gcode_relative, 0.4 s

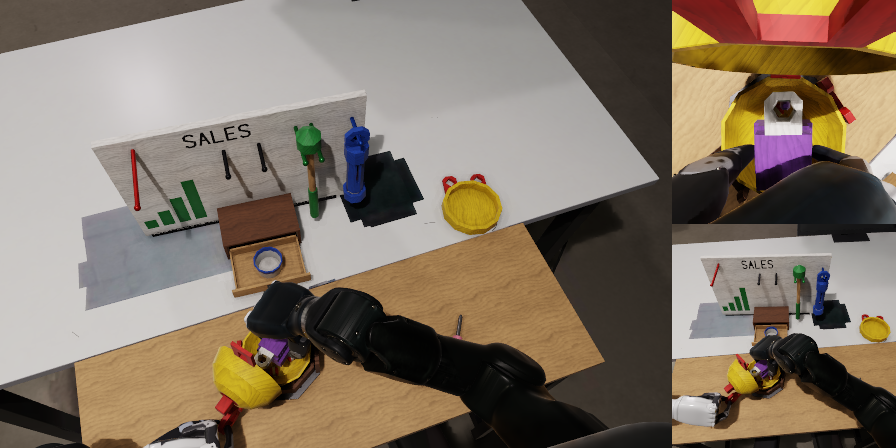R 408 93 68, -20 20 -96, 71 70 0, 41, tips -31 79 171, -33 140 178, -32 98 117, -52 101 114, -69 103 109. L 319 189 54, 61 -59 -54, -69 -72 1, 7, tips -7 95 171, -7 128 182, 6 98 122, 25 101 123, 44 103 122. Camera 141 72 862, 48 -13 -87, -25 -97 0

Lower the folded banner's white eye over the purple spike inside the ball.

T1 G91 G1 X-1.6 Y0.5 Z-12.1 A-0.1 B0.2 C0.0 S22.3
T2 G91 G1 X0.0 Y0.0 Z0.0 A0.0 B0.0 C0.0 S0.0
